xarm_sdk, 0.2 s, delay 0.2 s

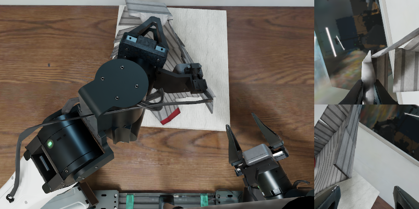R 161 -141 381, 91 41 6, 32 -80 51, 55. L 285 42 541, 96 -25 -11, -6 21 -97, 12. Camera 23 38 904, 33 -1 -95, 0 -100 1
right.set_servo_cartesian([161.5, -140.9, 381.1, 82.9, -59.3, 120.4])
right.set_gripper_position(512)
left.set_servo_cartesian([285.1, 42.5, 540.5, -96.7, 11.0, -105.7])
left.set_gripper_position(109)

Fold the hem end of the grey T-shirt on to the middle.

right.set_servo_cartesian([165.2, -129.5, 367.6, 86.2, -56.5, 113.1])
right.set_gripper_position(521)
left.set_servo_cartesian([285.0, 42.3, 540.5, -96.7, 11.0, -105.6])
left.set_gripper_position(0)
